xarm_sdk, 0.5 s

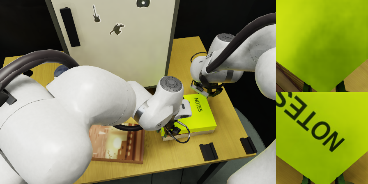R 464 -349 81, -3 2 -100, 73 68 -1, 32. L 304 -112 86, 3 -2 -100, -73 -68 -1, 33. Camera -99 61 954, 58 -10 -81, -16 -99 0
right.set_servo_cartesian([464.4, -348.9, 80.5, -179.6, -2.1, 133.2])
right.set_gripper_position(302)
left.set_servo_cartesian([303.7, -111.5, 86.5, -179.7, -1.7, -47.0])
left.set_gripper_position(308)

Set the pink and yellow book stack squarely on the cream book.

right.set_servo_cartesian([467.9, -347.0, 80.3, -179.8, -3.1, 134.6])
right.set_gripper_position(296)
left.set_servo_cartesian([309.7, -132.2, 89.9, -179.9, -2.8, -45.3])
left.set_gripper_position(311)
